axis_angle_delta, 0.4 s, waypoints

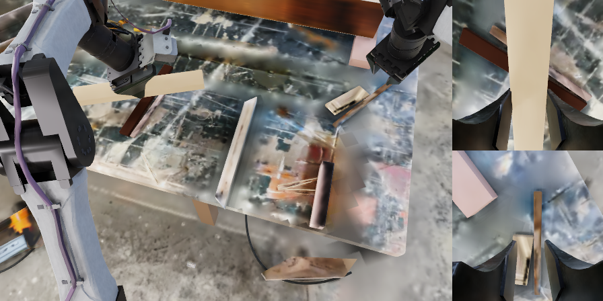R 533 -177 70, 39 -31 -87, -74 -67 -10, 33. L 486 359 67, 18 -41 -90, -97 -20 -10, 39. Camera 45 115 624, 46 7 -89, 6 -100 -4

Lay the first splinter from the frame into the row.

right position: -0.8 -0.2 -5.2; rotation: -0.34 0.94 0.00 5.7; gripper: 3.3
left position: -3.6 -8.6 3.1; rotation: -0.22 -0.05 0.97 30.1; gripper: 0.0
